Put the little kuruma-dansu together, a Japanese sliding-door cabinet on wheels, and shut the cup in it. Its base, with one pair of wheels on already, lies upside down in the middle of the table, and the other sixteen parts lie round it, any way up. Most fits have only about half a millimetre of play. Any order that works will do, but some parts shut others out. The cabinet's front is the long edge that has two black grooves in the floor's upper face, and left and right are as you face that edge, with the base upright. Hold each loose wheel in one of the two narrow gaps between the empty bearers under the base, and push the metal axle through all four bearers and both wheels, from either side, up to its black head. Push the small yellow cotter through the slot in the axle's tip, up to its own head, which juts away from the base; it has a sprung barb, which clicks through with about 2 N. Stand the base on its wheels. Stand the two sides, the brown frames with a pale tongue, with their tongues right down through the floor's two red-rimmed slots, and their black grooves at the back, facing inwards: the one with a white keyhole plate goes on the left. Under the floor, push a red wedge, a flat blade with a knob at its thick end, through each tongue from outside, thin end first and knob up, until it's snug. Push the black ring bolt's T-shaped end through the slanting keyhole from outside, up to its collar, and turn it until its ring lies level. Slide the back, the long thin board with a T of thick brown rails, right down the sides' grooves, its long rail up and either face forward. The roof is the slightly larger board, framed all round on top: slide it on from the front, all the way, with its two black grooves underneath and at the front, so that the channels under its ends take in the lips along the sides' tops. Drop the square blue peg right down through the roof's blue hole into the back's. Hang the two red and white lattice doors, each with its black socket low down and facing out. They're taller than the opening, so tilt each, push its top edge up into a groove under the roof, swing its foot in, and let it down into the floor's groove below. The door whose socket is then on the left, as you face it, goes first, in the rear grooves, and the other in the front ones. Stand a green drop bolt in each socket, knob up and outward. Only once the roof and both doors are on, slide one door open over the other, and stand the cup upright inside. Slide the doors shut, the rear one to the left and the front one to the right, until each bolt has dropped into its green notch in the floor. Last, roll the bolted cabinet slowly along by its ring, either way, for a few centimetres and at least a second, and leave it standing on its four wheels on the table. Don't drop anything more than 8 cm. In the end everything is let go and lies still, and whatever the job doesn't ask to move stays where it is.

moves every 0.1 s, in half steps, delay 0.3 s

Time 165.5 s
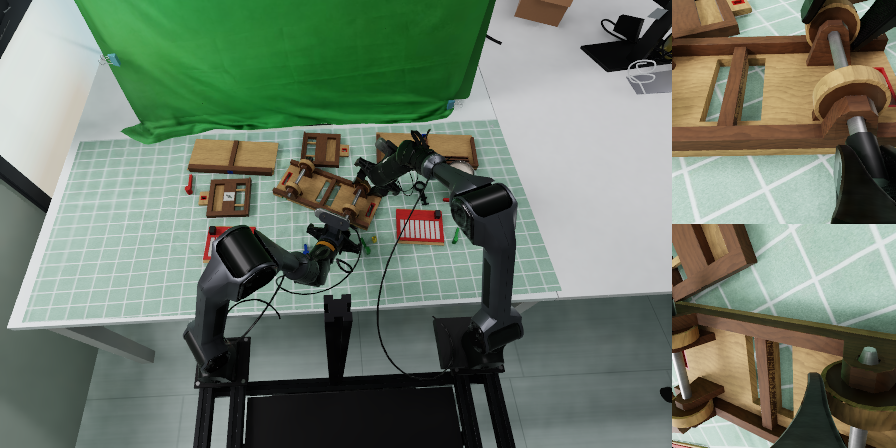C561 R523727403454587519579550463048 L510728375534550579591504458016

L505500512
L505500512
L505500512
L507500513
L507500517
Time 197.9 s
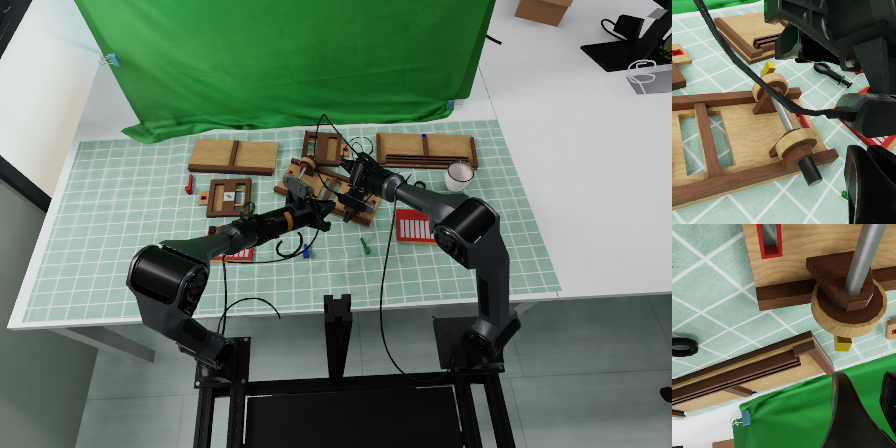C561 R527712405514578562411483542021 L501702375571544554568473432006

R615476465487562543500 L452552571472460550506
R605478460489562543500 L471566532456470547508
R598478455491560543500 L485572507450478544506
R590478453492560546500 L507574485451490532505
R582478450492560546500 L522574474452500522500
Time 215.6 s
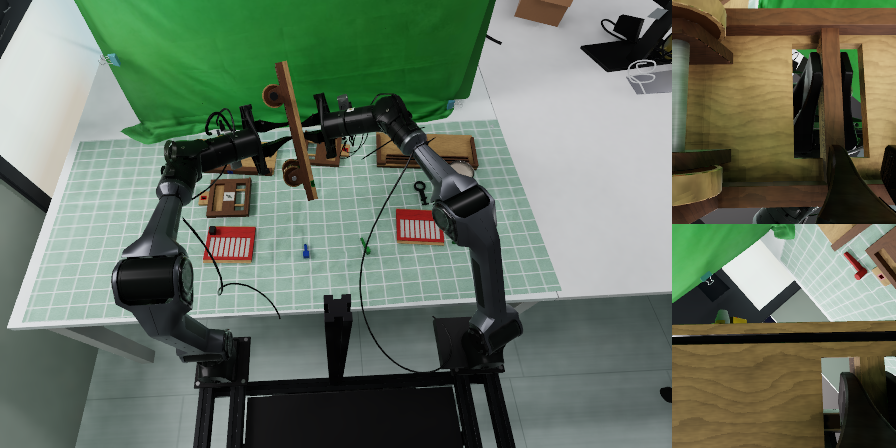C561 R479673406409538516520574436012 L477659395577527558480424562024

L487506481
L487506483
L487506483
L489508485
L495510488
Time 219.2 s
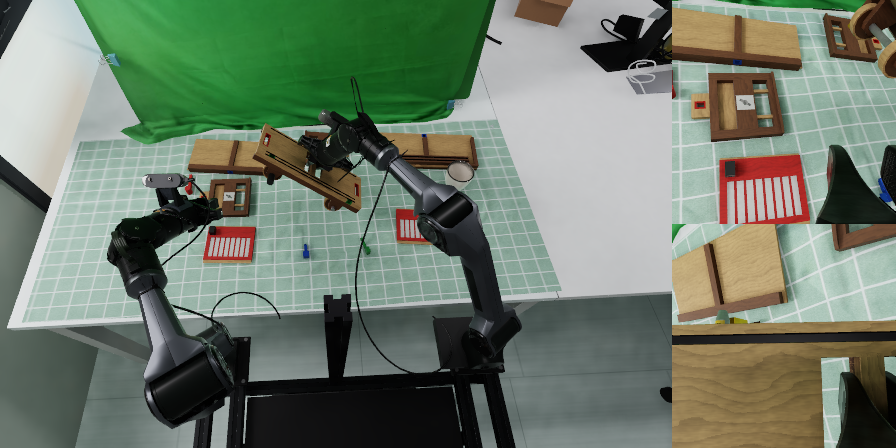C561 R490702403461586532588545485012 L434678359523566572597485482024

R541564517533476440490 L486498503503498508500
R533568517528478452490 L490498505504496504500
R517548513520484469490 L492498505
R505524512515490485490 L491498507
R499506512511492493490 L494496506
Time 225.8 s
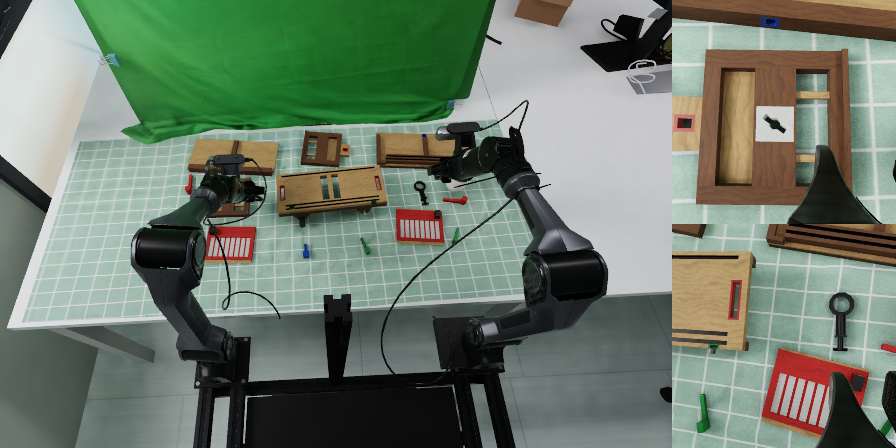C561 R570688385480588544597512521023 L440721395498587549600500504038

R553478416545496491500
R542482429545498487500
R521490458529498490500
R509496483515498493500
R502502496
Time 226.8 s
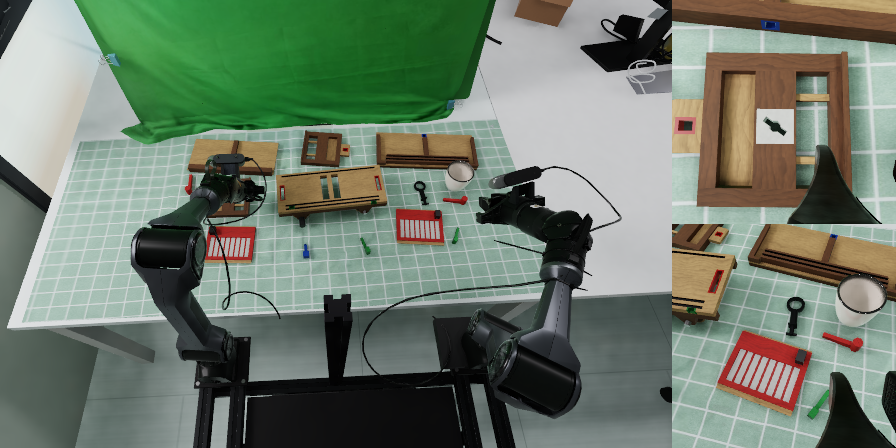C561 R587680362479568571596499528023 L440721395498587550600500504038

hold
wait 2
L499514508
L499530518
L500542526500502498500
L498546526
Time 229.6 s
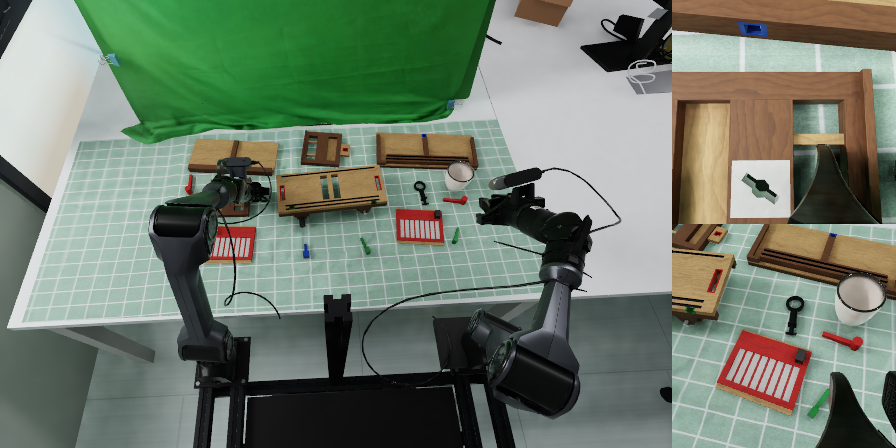C561 R587680362480567571596500528023 L441735404499587550600499503038

hold
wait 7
L500502498500500500461
L500502498500500500461
L502502498500500500476
L504500498500500500486
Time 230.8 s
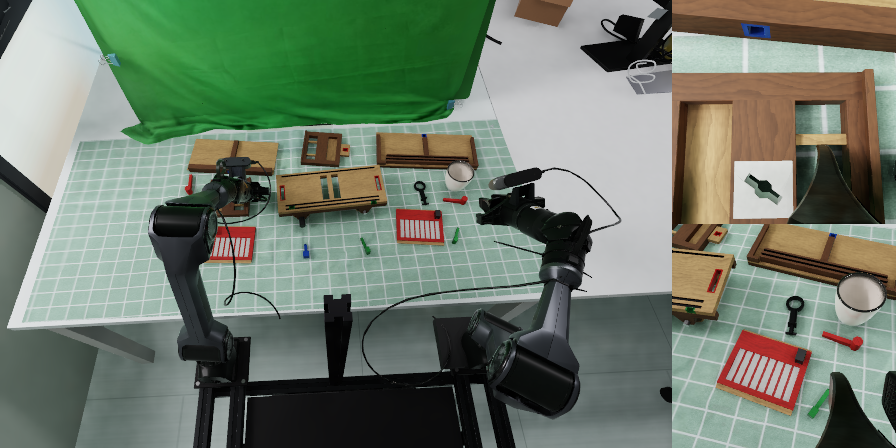C561 R587680362480567571596500528023 L440735404499586550600499503023

L504500498500500500486
L502500498500500500486
hold
hold
hold
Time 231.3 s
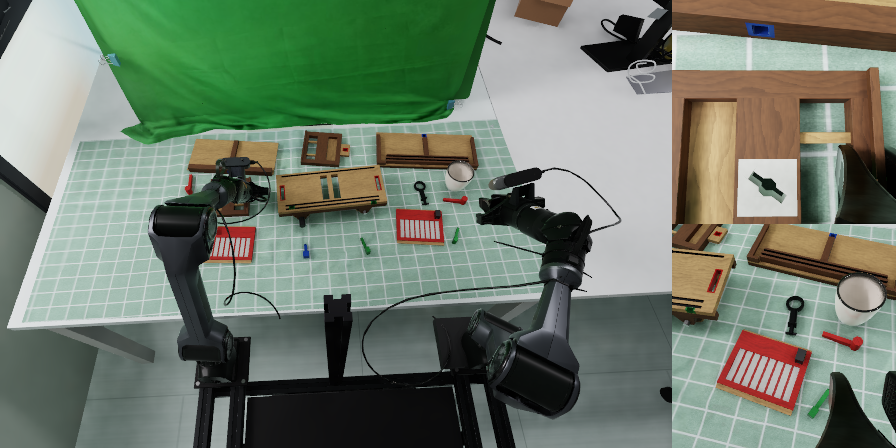C561 R587680362480567571596500528023 L440736404499586550600499503014

hold
R483484507503482484500 L500474498
R467468513505464466500 L500446500
R452454518508450452506 L512414495501494490490
R452450520510446449506 L526386500504486478490
R450454522510444449506 L552376498503478460490
R448460524510444449500 L575380492502474448490
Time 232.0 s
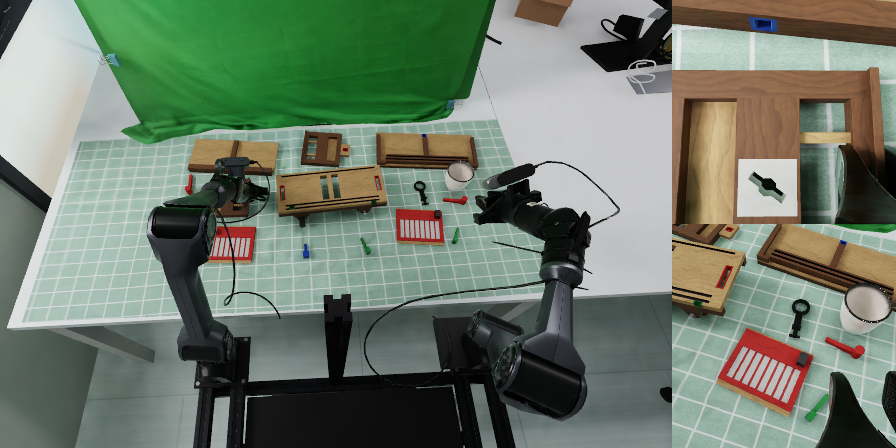C561 R584677363478568570592490539024 L440733403498588548600499504014

R442466524510444447505 L591386485501478440490
R438468523510444447500 L598388483499480438490
R434472525512446447505 L602388484499486436490
R432476525514446449500 L604386482499490436490
R424482524514446449500 L606386482497494436490
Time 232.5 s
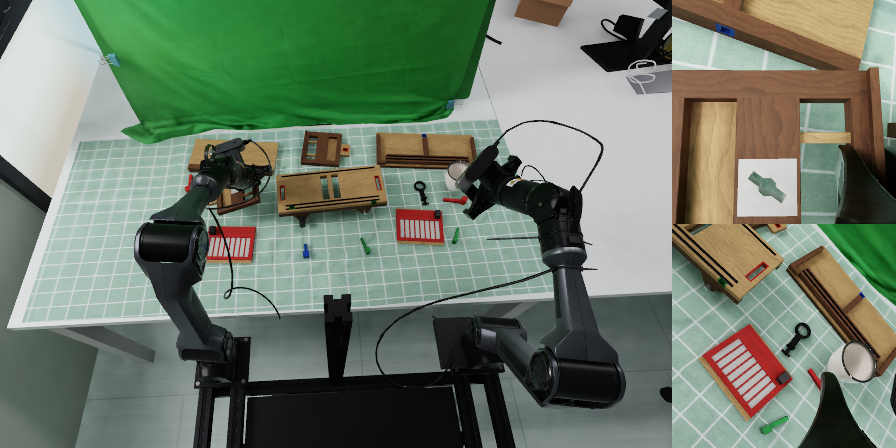C561 R572667367475570567560457567034 L451713401515586548594472521014

R420484526516444447500 L606386480495498435490
R410488525516444449500 L606384480495502435490
R406492523518446449500 L604384478495506437490
R396494516520446449500 L592392481496508444490
R391496512522446450500 L580402482498508452490
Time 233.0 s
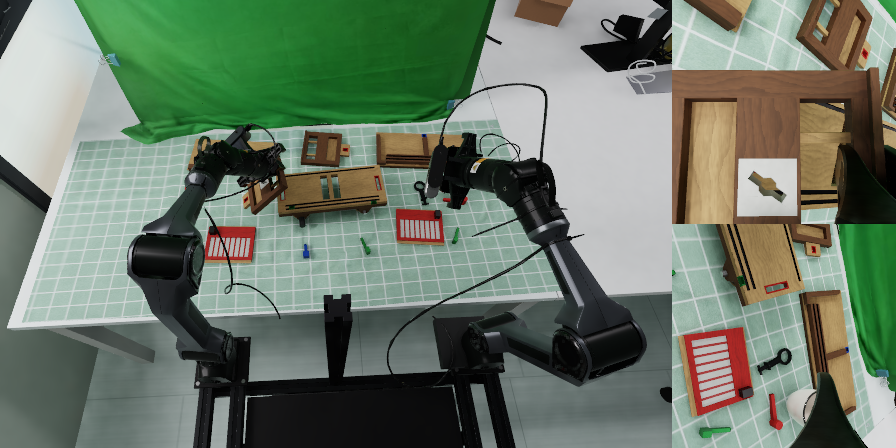C561 R553663373473573563507436577037 L472693397549574546568435532014

R383498505524446452500 L551426488500506468490
R378502499526446452500 L531448492503504482490
R372508490526448454500 L516462495505504490490
R371510484528450454500 L512466495505504492490
R373518476527454456500 L512466497506504494490
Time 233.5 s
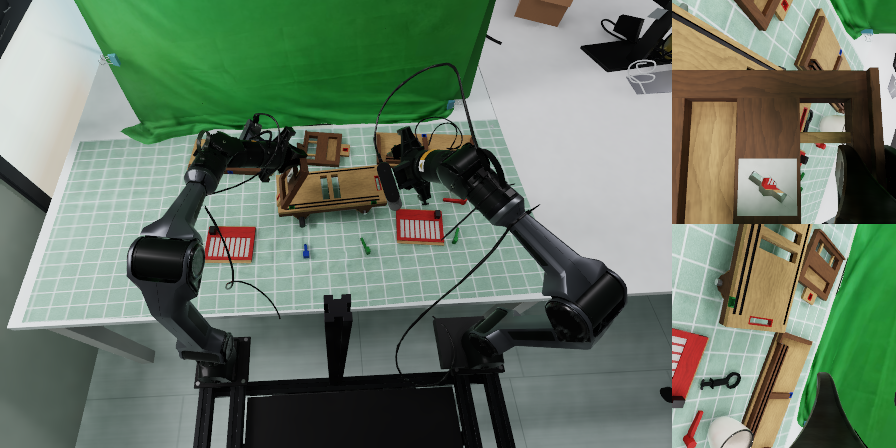C561 R532662374471572563461431561037 L484682395567561542550421535014

R374524470527456458500 L510466497506502494490
R378530468527458462500 L508472497504502494490
R380534469527460464500 L506484496
R401538482522468474500 L504492498
R418540498520476479500
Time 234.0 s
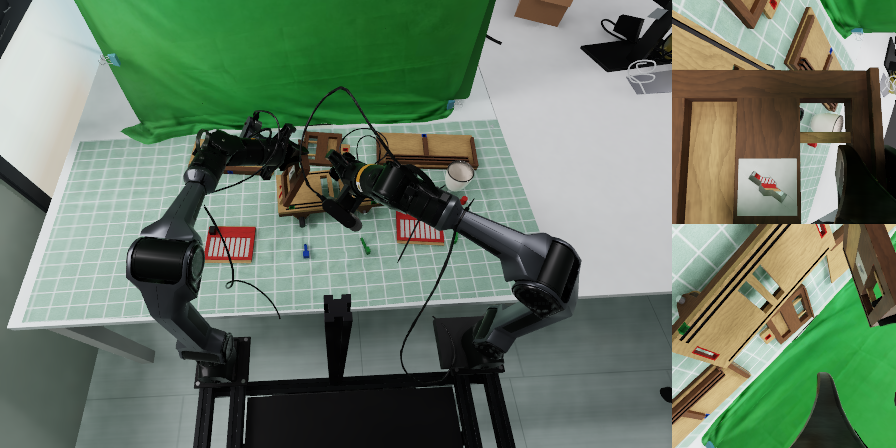C561 R504666369468570564425440528037 L485679395568559543548419534014

R451522506513486489500
R473504508508494497500
R488492505506498500500
R492490503506498500500
R492492503506498498500
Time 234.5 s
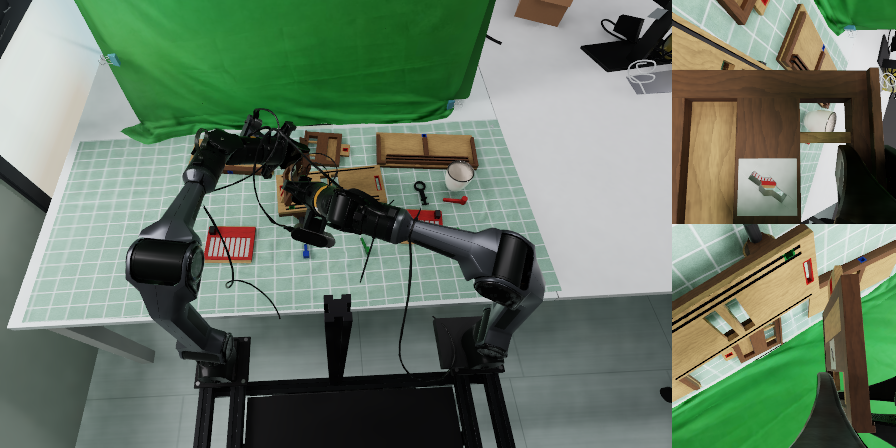C561 R487675366467569565413451507037 L486677395570557543547418533014

R492492501
R494494502
hold
hold
hold
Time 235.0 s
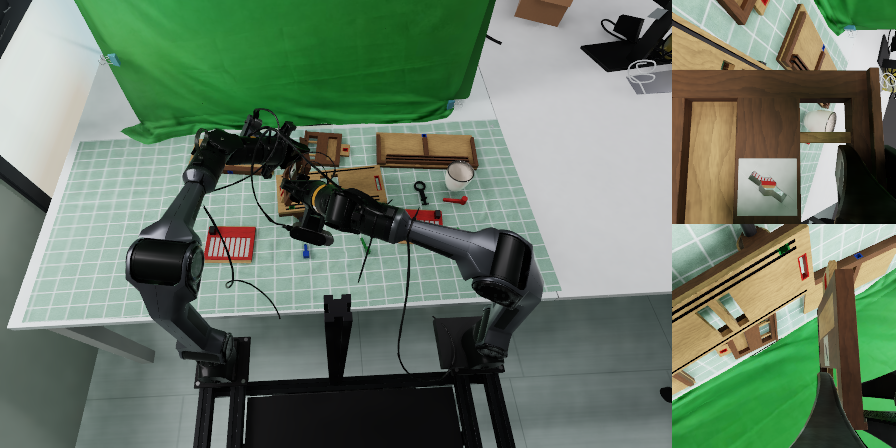C561 R486674366466567566413451506037 L486677395570557543547418533014

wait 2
R497510510
R490520521
R486528527
R485528533500498502500
R487524533
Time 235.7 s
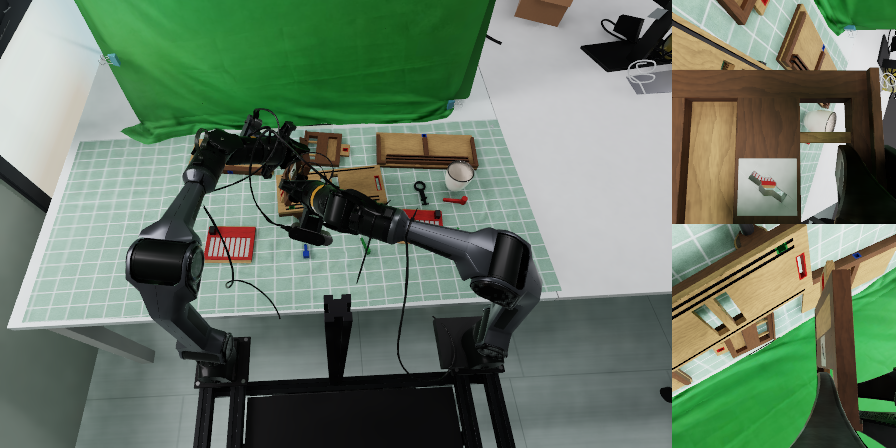C561 R485675367467567566413452505037 L486677395570557543547418533014

R488520531
R490516525
R492512519
R493510517
R493508517
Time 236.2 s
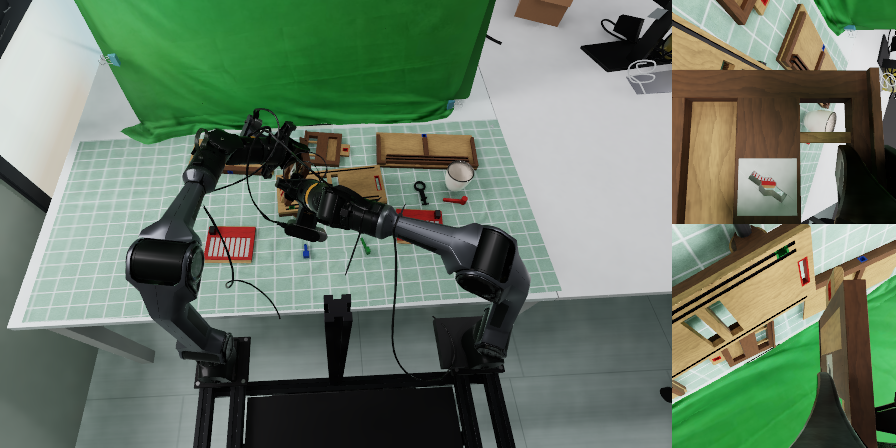C561 R482681372466567566413452505037 L486677395570557543547418533014

R495506514
R497506514
R497506514
R497504512
R499502510
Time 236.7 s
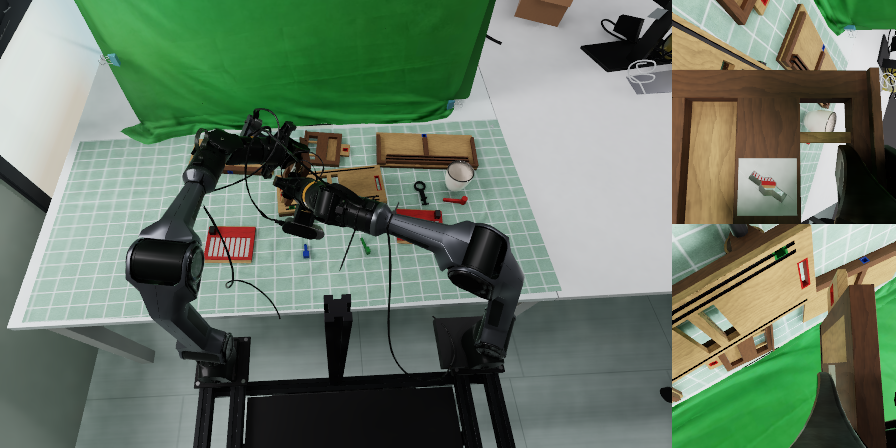C561 R481684375466567566413451505037 L486677395570557543547418533014

R499500508
R501498508
R501498508
R502498506
R500498504
hold
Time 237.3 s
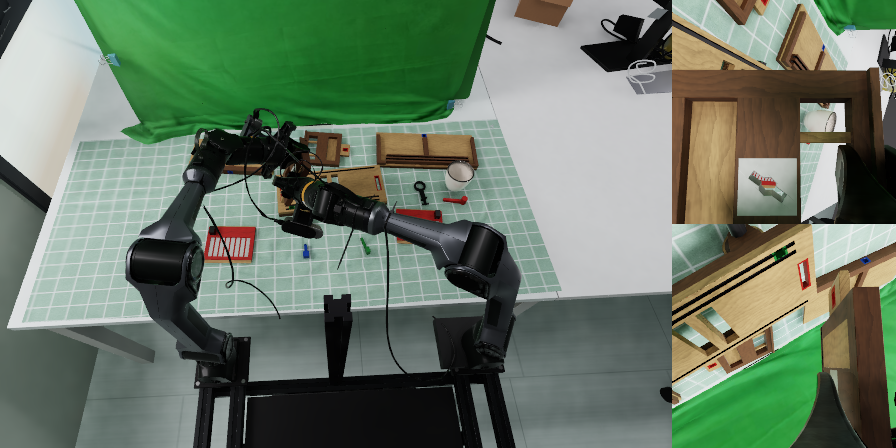C561 R480684376466567566413451505038 L486677395570557543547418533014

hold
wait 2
R500502500498498500462
R500502500498498500462
R500502500498500500478
R500500498500500500487
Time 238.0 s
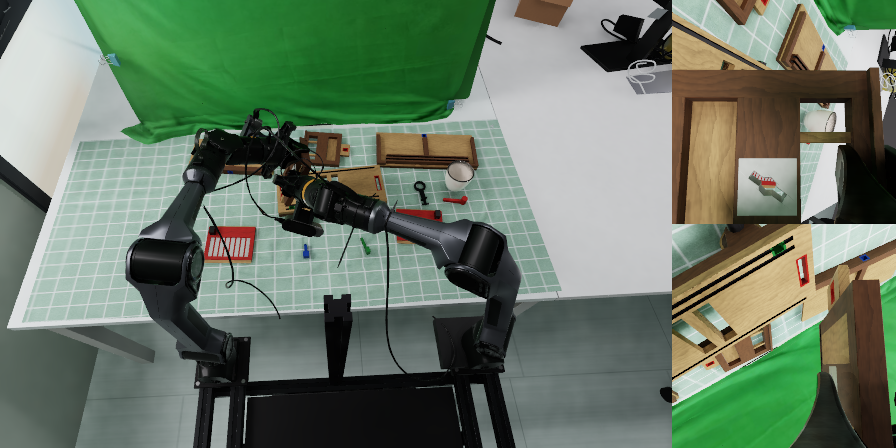C561 R480684376465567566413451504022 L486677395570557543547418533014

R500500498500500500487
R500500498500500500487
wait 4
L500502500500500502514
L500502500500500502512
L500500500500500500509
L496506500
L496508500
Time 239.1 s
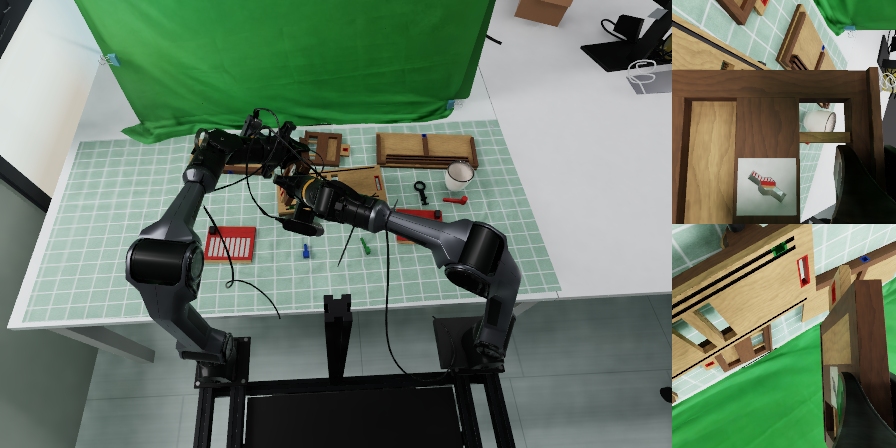C561 R481684377465567565413451504014 L486677395570557543547418533020

L496506500
L498506500
L498506500
L498506500
L498504500
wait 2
L487490491
L473480482
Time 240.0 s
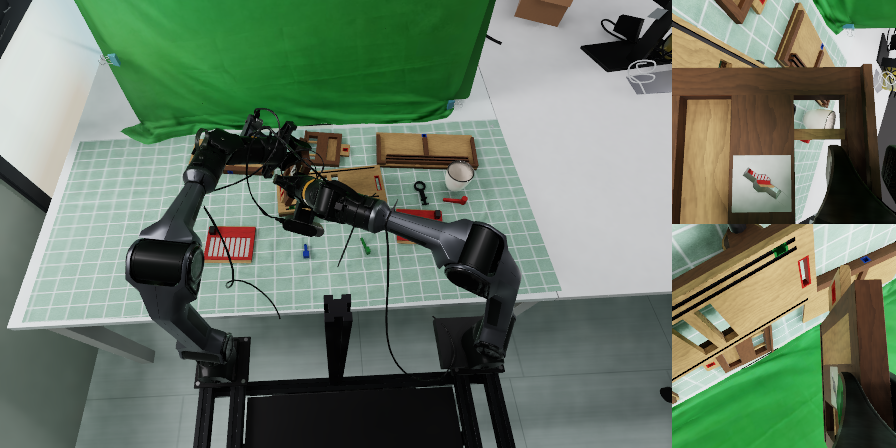C561 R481684377466567565413451504014 L487677395570557543547418532025

L462470475
L456464473
L456464473
L456466471
L471476480
L485486491
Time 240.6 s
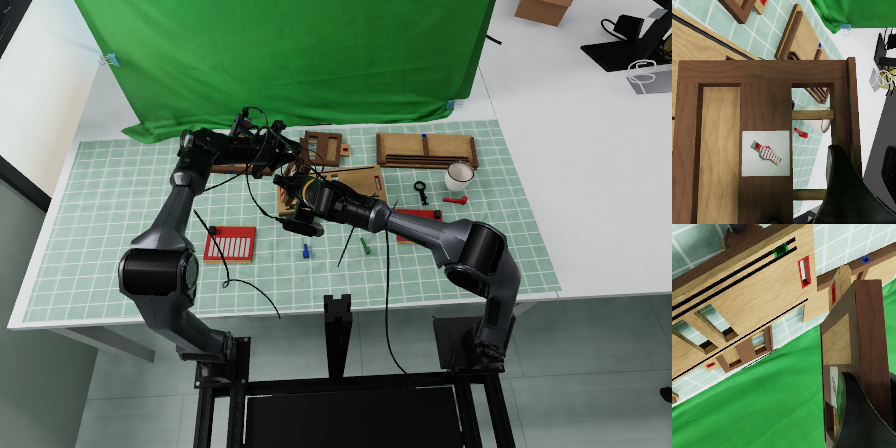C561 R481684377466567565413451504014 L481672391570557543547418532025

L494494498
L496494500
L496494502
L496494502
L498494502
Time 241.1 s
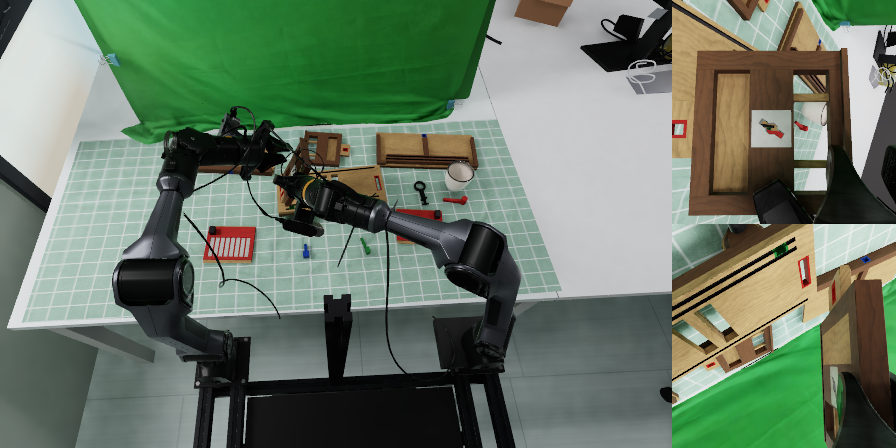C561 R481684377466567565413451504014 L477669388570557542547418533025

L500494502
L500496502
hold
hold
hold
L471498490511502511500
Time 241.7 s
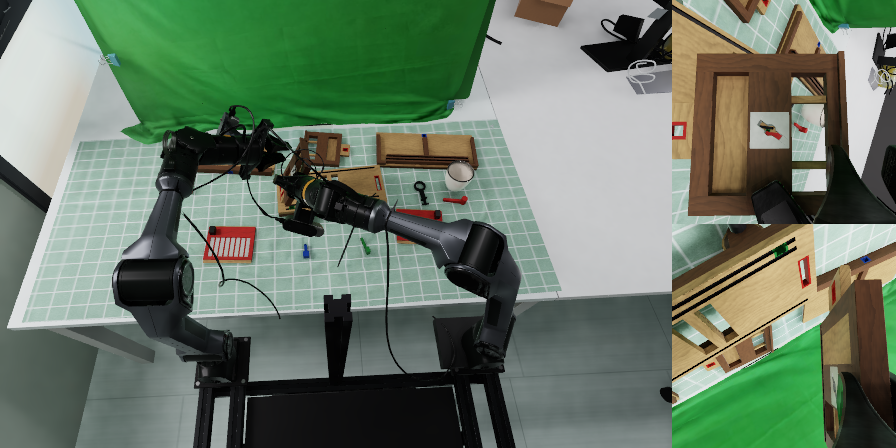C561 R481684377466567565413451504014 L476668388570557543547418533025

L441496479523502520500
L414502465535506535500
L401510456541508545500
R487510511511496485490 L400518450542510553500
R472522522523494468490 L402524448542512555500
R464530529532492454490 L410530445538512559500
R461534531536492447490 L414532445535512561500
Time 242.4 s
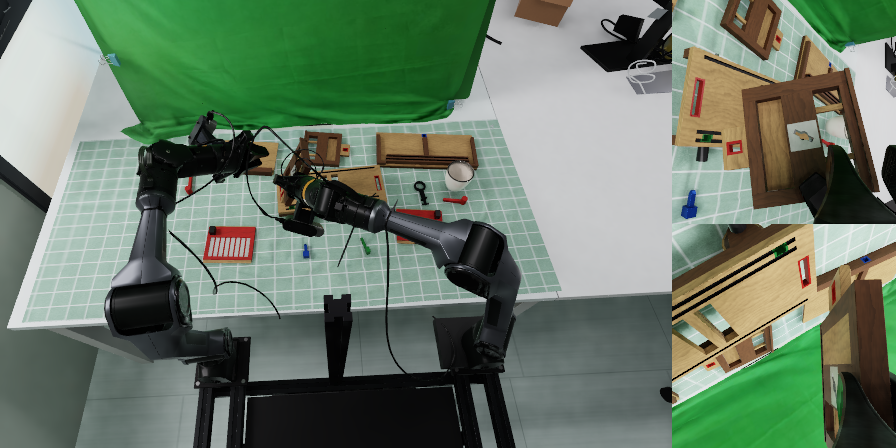C561 R480685377466567566412452503014 L459667381558560555565425512025

R464534529538494447490 L418534444531512565500
R466532525540498449490 L418536444529510566500
R474536520535500459490 L424540442525510566500
R483540515529500466490 L428542440523512568500
R493526510518502479490 L440540447517510560500
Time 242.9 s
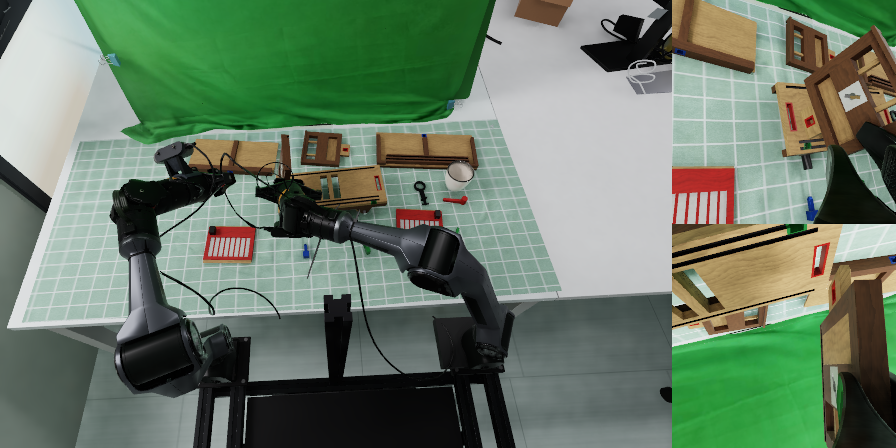C561 R471692382481558579402483489014 L442672368538565566590458489025

R501510508511502489490 L449538456512510553500
R505496508506504496490 L468526475506506533500
R506492506 L483516491503502518500
R506492504 L490508499502498506500
R506494504 L494506502
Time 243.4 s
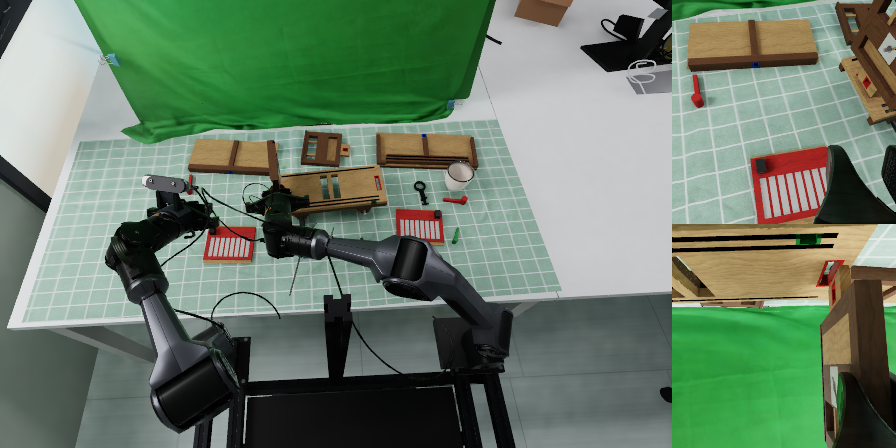C561 R468699382487551585401499486014 L432678358519567572598495479025

R506496504 L496508502
R504500502 L496508502
L496506502
hold
hold
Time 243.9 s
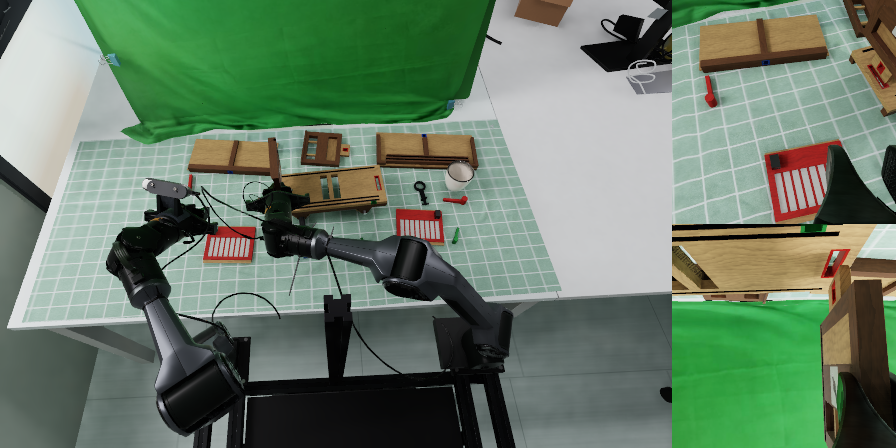C561 R468697383488550586401499487014 L430679357516567573598500479025

hold
hold
R500502500
R502506500498500498490
R502506500
R500506500
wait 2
